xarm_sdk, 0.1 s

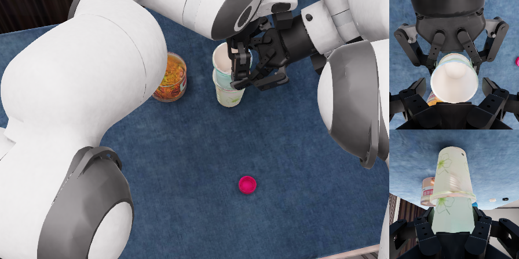R 563 -192 108, 0 87 -50, -100 1 1, 58. L 564 -187 152, 0 0 -100, -100 7 0, 85. Camera 22 -1 1038, 42 -9 -90, -21 -98 0
right.set_servo_cartesian([562.5, -192.1, 107.8, 179.4, 60.2, -90.9])
right.set_gripper_position(585)
left.set_servo_cartesian([563.8, -186.6, 152.2, 179.8, -0.1, -93.8])
left.set_gripper_position(848)

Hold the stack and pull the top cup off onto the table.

right.set_servo_cartesian([562.7, -192.3, 107.7, 179.6, 60.2, -90.7])
right.set_gripper_position(586)
left.set_servo_cartesian([563.9, -186.6, 153.3, 179.8, 0.0, -93.7])
left.set_gripper_position(676)
